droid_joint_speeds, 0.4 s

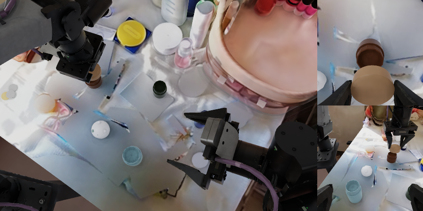R joints 30 61 27 10 -51 -19, 190 -53 201, 12 96 -27, 99 -13 -2, 85. L joints -20 106 80 -63 0 -104, 320 194 89, 0 0 -100, 99 -10 0, 44. Camera 112 -25 704, 25 6 -97, 23 -97 0

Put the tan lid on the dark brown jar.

[0.00, 0.00, 0.00, 0.00, 0.00, 0.00, 0.03, 0.00, 0.02, -0.09, 0.12, 0.00, 0.03, 1.00]
